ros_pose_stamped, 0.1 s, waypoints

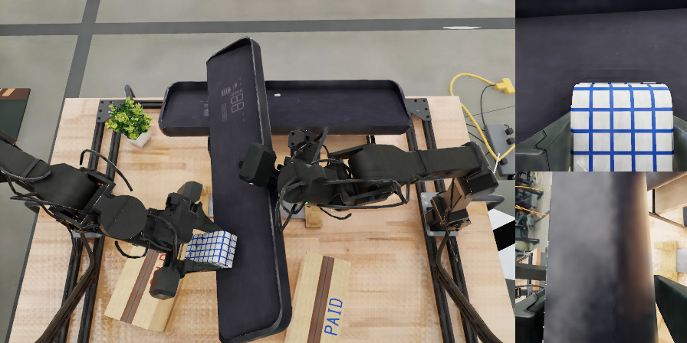R -9 22 356, 45 70 -55, 3 -63 -78, 54. L -155 83 354, -17 -86 -48, -98 16 8, 54. Camera -305 13 1015, 41 0 -91, 0 -100 0
right_pose: {position: {x: -0.0086, y: 0.0217, z: 0.3561}, orientation: {x: -0.875, y: 0.088, z: -0.215, w: 0.424}}
right_gripper: {position: 0.0537}
left_pose: {position: {x: -0.1551, y: 0.0830, z: 0.3542}, orientation: {x: 0.573, y: -0.642, z: 0.305, w: 0.408}}
left_gripper: {position: 0.0539}

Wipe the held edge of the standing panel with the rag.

right_pose: {position: {x: -0.0077, y: 0.0217, z: 0.3570}, orientation: {x: -0.875, y: 0.095, z: -0.214, w: 0.424}}
right_gripper: {position: 0.0399}
left_pose: {position: {x: -0.1790, y: 0.0809, z: 0.3554}, orientation: {x: 0.582, y: -0.630, z: 0.308, w: 0.412}}
left_gripper: {position: 0.0398}
